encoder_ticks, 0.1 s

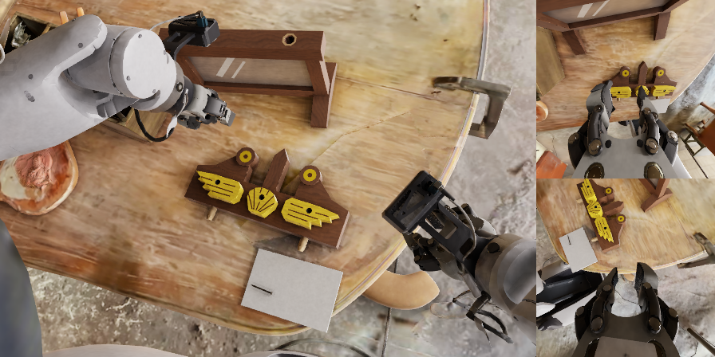R joints -14 -12 -7 -121 -26 -13 19, 362 -151 146, 36 67 -64, 88 -47 0, 30. L joints 15 -46 -17 -98 8 47 -72, 461 173 165, 21 -11 -97, -5 -99 10, 40. Camera 179 -161 851, 26 30 -92, 27 -94 -23
1890,1916,1966,669,1749,1904,2261,30,2224,1530,1851,930,2138,2579,1234,40

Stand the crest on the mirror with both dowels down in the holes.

1890,1916,1966,669,1749,1904,2261,31,2237,1486,1876,948,2156,2602,1247,41
